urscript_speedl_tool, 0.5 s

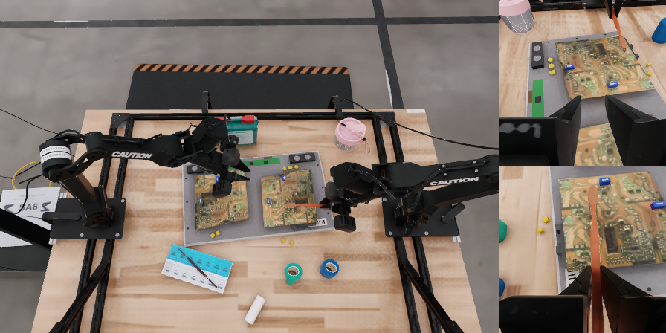R 208 934 309, -57 82 1, 4 1 100, 8. L -17 902 392, 78 61 -9, -11 -1 -99, 22. Camera 1027, -1 91 42, 100 1 0

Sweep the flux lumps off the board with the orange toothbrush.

speedl(in_tool([0.029, -0.256, 0.032, 0.11, 0.03, -0.15]), a=5) # right
rq_move(255) # right
speedl(in_tool([0.003, 0.000, -0.003, 0.00, 0.01, -0.01]), a=5) # left
rq_move(186) # left
